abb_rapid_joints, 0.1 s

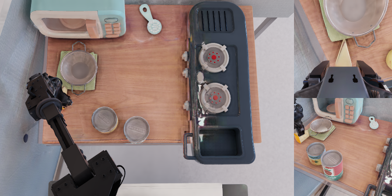R joints 34 23 9 0 55 52, 298 201 60, 3 2 -100, -34 -94 -3, 48. Camera 149 -5 888, 18 -3 -98, 0 -100 3
MoveAbsJ [34.2,22.5,8.9,0.1,55.1,52.4], vmax, fine, tool0;
g_MoveTo 48.3;

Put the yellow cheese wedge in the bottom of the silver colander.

MoveAbsJ [34.0,25.7,10.3,0.4,51.6,52.5], vmax, fine, tool0;
